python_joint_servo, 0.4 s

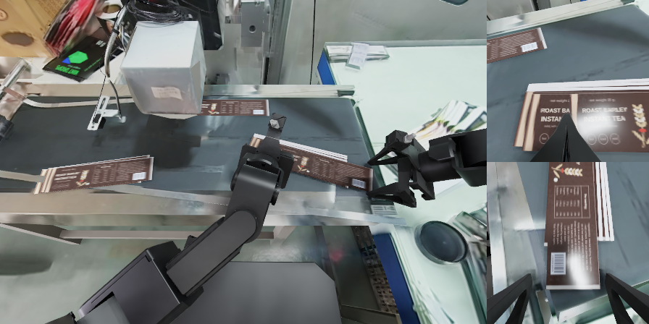R joints -12 61 29 -105 -53 45 47, 425 -253 26, 17 54 -82, 95 -30 0, 77. L joints 8 -3 -50 107 -6 31 -61, 490 -34 23, 77 -24 -60, -32 -95 -3, 0. Torso joints 142. Base. Camera 219 26 445, 50 0 -86, 1 -100 0
right.servo_j([-0.215, 1.069, 0.510, -1.837, -0.928, 0.782, 0.828])
right.gripper.move(0.077)
left.servo_j([0.139, -0.052, -0.875, 1.874, -0.107, 0.539, -1.067])
left.gripper.move(0.000)
torso.move(0.142)
base.move(0.000, 0.000, 0.000)

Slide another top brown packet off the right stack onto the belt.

right.servo_j([-0.215, 1.059, 0.510, -1.820, -0.905, 0.792, 0.812])
right.gripper.move(0.079)
left.servo_j([0.150, -0.074, -0.887, 1.872, -0.144, 0.532, -1.067])
